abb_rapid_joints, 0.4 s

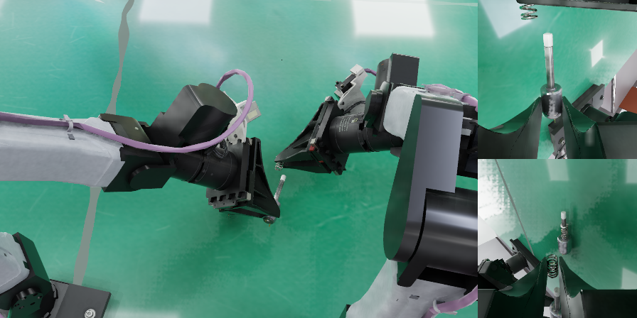R joints 0 100 55 -31 -49 17, 291 -94 84, 16 76 -63, -10 -62 -78, 11. L joints -45 84 39 2 19 -55, 192 -82 93, 25 -72 -65, -8 -69 72, 21. Camera -93 -99 702, 51 11 -86, 21 -98 0
T_ROB_R: MoveAbsJ [-0.2,99.6,54.8,-31.0,-49.5,16.8], vmax, fine, tool0;
T_ROB_R: g_MoveTo 11.2;
T_ROB_L: MoveAbsJ [-45.3,84.0,38.8,1.6,19.0,-55.0], vmax, fine, tool0;
T_ROB_L: g_MoveTo 20.5;

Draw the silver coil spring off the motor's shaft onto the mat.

T_ROB_R: MoveAbsJ [-0.4,100.2,56.2,-31.4,-49.1,16.0], vmax, fine, tool0;
T_ROB_R: g_MoveTo 3.5;
T_ROB_L: MoveAbsJ [-45.0,84.2,39.1,0.8,16.6,-54.7], vmax, fine, tool0;
T_ROB_L: g_MoveTo 8.2;
